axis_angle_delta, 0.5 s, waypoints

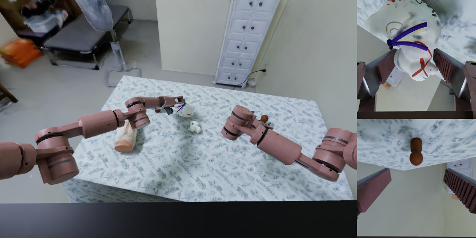R 551 -389 100, 57 -67 -48, 77 64 1, 81. L 675 -5 78, 60 -49 -63, 10 83 -55, 58. Base. Head 0 52. Camera 60 0 722, 62 0 -78, -1 -100 0

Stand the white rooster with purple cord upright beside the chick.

right rotation: 0.83 -0.55 -0.09 0.1; gripper: 8.1
left position: 0.2 -0.4 -1.2; rotation: 0.34 -0.86 -0.37 1.3; gripper: 1.7
base: 0.0 0.0 0.0
